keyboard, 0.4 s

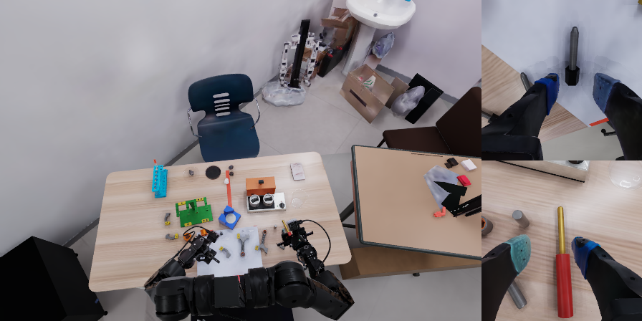R 190 1181 311, -22 70 68, 95 -1 31, 36. L -191 1239 202, -4 100 -7, 84 0 -54, 30. Camera 1251, -2 87 50, 100 2 0

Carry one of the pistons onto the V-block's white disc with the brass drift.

R> d13 f9 s18 k2 q2 x1 L> x1
